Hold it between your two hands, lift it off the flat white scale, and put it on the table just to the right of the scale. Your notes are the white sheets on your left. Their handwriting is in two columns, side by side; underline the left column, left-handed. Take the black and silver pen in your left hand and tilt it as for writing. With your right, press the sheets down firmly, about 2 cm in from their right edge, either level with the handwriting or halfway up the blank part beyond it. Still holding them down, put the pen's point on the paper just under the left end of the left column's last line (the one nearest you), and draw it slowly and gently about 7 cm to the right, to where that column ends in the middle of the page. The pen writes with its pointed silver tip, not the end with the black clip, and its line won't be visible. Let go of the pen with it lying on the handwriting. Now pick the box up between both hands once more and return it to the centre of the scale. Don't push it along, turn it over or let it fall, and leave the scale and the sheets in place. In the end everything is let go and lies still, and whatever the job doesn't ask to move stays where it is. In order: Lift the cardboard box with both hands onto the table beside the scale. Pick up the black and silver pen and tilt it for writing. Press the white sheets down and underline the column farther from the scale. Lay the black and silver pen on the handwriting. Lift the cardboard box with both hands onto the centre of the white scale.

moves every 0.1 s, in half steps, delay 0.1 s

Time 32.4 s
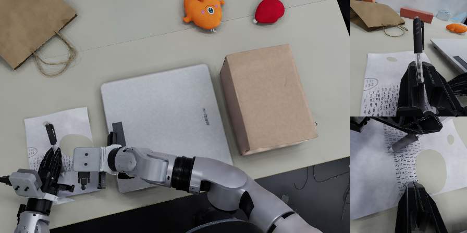C576 R449701279426566510502487599000e524658261 L436688284514517597597479490009e458674204

R518524502496504491500 L505508497
R518524502496504491500 L505508495
R518524502496504491500 L505508497
R518524500496504491500 L505508497
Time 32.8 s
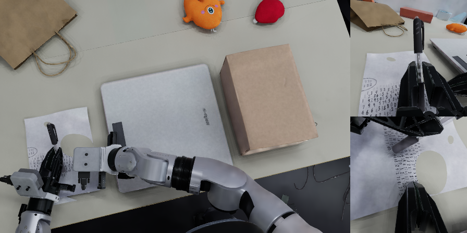C576 R449701279426566510502487599000e524658261 L436688284514517597597479490009e459674204

R518524500496504491500 L503508497
R518524502496504491500 L503506497
R518524502496504491500 L501506496
R518524502496504491500 L500506498
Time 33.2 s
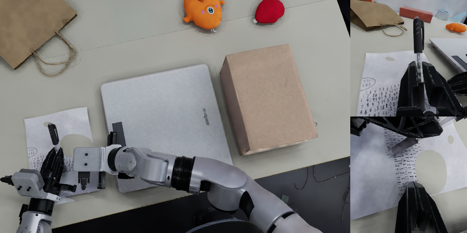C576 R449701279426566510502487599000e524658261 L436688284514518597597480490009e459675204

R518524502496504491500 L500506498
R518524502496504491500 L500506498
R518524502496504491500 L500504498
R518524502496504491500 L499504498
R518524502496504491500
R518524502496504491500
R516520502496504491490 L496498499498500500490
R514518501496504491500 L496494499
R508510502496504491500 L491488496493504502492
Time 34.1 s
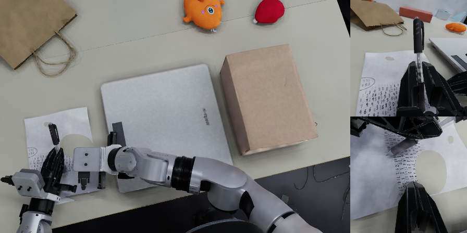C576 R449701279426566510502487599000e523658261 L436689284514518597597479490009e458674203

R501502502496504491500 L483480496492508508492
R495490503496502493500 L479480495486514513492
R490482506497502495500 L479476495486518517492
R492466506 L488482499483524520492
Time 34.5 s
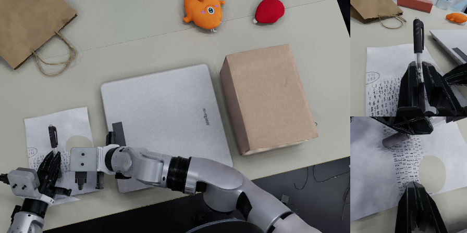C576 R449701279430570510502487599000e522656261 L434690282519529594597481486009e454671203

R494452507500504502500 L496488501480526522492
R518440509497506505500 L500494502480526524492
R533428508498508508500 L500494500480526524492
R526444504498504508500 L499490504490520516492
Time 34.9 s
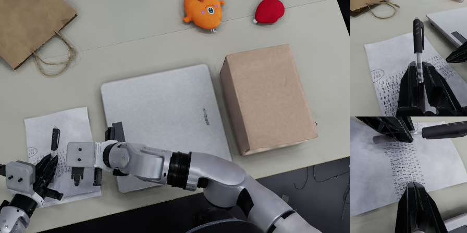C576 R451694281431571512505488599000e523654263 L434691280528547584596488474009e448666205

R532448497498504508500 L497488505492518515492
R542448504498508510500 L497488505492518515492
R555442511499512512500 L496486507491518518492
R556440507499510512500 L497488505489518518492
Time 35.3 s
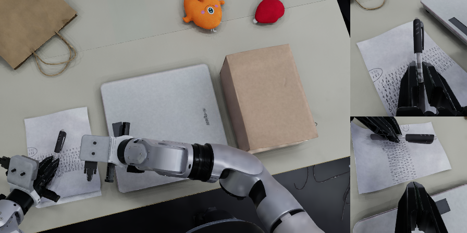C576 R460686282430569515511489599000e532656267 L434693279534558574593492464009e444662207

R561442511499510514500 L497490505489520518492
R563446513499512512500 L495490505489520518492
R567452514499512512500 L497492505489520518492
R568456517501512515500 L499492506489520518492
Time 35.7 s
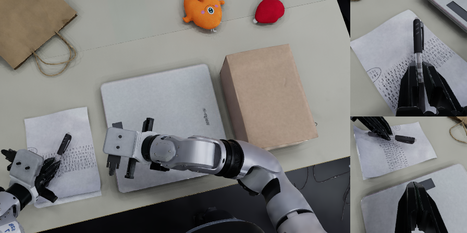C576 R471679283427566519518491598000e541660268 L435695278536569563589494455009e442659210

R571460521501514513500 L499492506490520516492
R571462520501514513500 L499496506490518516492
R573466520501512513500 L498500508490516516492
R579472523501514513500e579498499 L500502510492516515492
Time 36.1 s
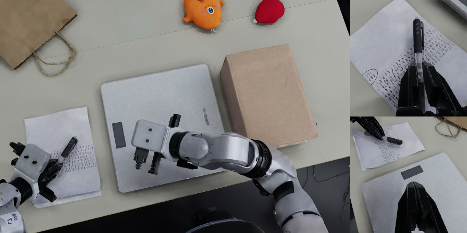C576 R484675287426563525526493596000e551662267 L436697277537577551584495446009e441656213

R575470520501512515500e583490496 L500502510495514511492
R572468516498512516500 L500502510500512510492
R566466516500512516500 L501500515502510509492
R571466520501512515500 L500494516504508507492
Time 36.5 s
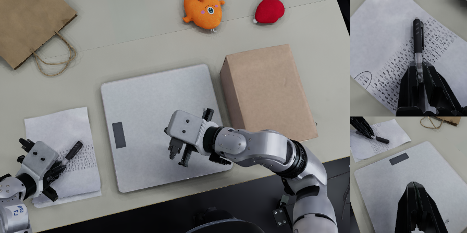C576 R497673290426560529534495594000e563662266 L436700276536582544581495442009e441656216

R573468522501514515500e587472472 L498490516505504505492
R569468521501514513500e584468469 L499490512505502503492
R542472514503508513500 L499490512506502501492
R529472509503504513500 L499490512506502501492
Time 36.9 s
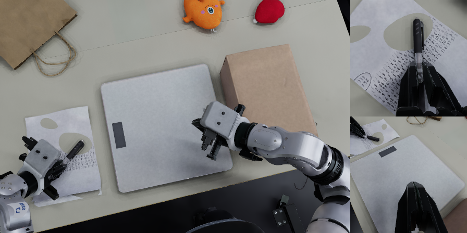C576 R510670293425557535541499591000e577658260 L437701277536583543580496440009e441656217

R532476514503506511500 L499490512506502501492
R538478520504510507500 L499490512506502501492
R531478516504508507500 L498490510506502501492
R527480515505506505500 L498490508
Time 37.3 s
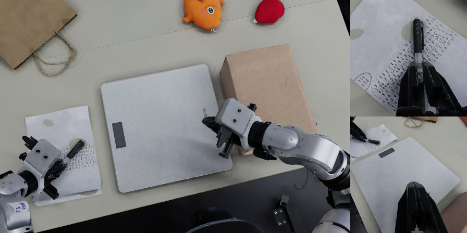C576 R515669294424554536543502590000e581657257 L437701277536583543580497440009e441656217

R521484513505506505500 L499492506
R521484513505506503500 L499492506
R519486513503506503500 L499492506
R521486513503506503500 L499494504
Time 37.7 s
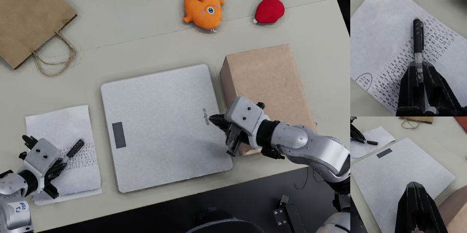C576 R518668295424553537545502589000e584656255 L437700278536582544580498440009e441656217

R520486511503506503500
R518488513503506503500
R512488511503504503500
R508492510
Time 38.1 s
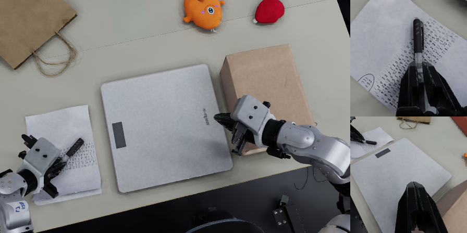C576 R520667295423552538546503589000e585656254 L436700278536582545580498440009e441656217

R508492510
R508494510
R508494510
R506494508
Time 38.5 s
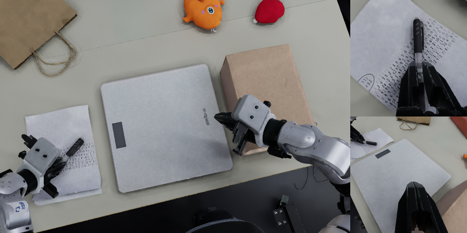C576 R520666295423552538546502589000e585656253 L436700278536582545580498440009e441656217

R505496505
R503498503
hold
hold
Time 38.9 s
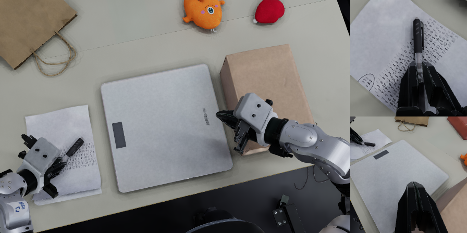C576 R521666296424551540547502588000e585655253 L436700278536582545580498440009e441656217

hold
R500500500500500500540 L500500500500500500540
R500500500500500500540 L500500500500500500540
R500500500500500500540 L500500500500500500540
R500500500500500500540 L500500500500500500540
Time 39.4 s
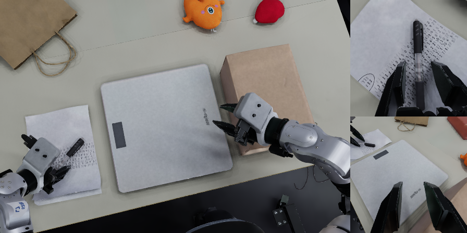C576 R521666296424551540547501588043e585655253 L436700278536582545580498440050e441656217

R500500500500500500539 L500500500500500500532
R500500500500500500524 L500500500500500500518
R500500500500500500508 L500500500500500500505
hold
